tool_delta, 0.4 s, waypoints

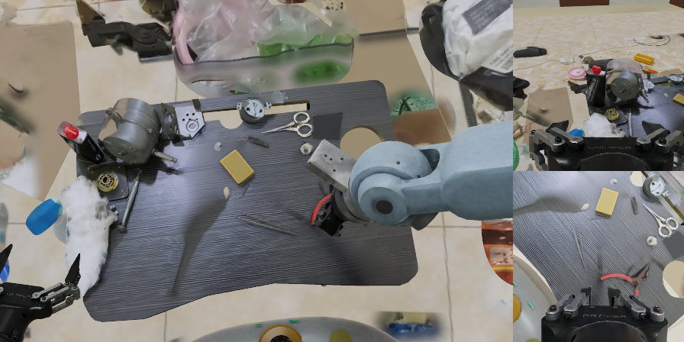R 107 1003 221, -16 98 8, 56 2 83, 24. L -318 959 160, 12 55 83, 99 0 -14, 104. Camera 1126, 0 96 28, 100 0 0

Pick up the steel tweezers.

R533468606507529470499
